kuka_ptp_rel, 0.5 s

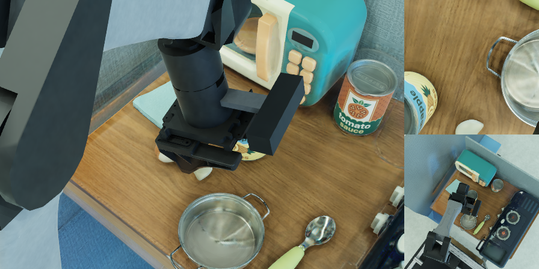R joints 15 104 71 -55 14 92, 319 86 34, 9 -22 -97, -97 -23 -4, 48. Camera 21 -177 578, 47 40 -79, 64 -77 0

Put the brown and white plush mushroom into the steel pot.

PTP_REL {A1 0.15, A2 1.02, A3 -1.76, A4 2.62, A5 0.13, A6 0.33}
GRIP(47.7)
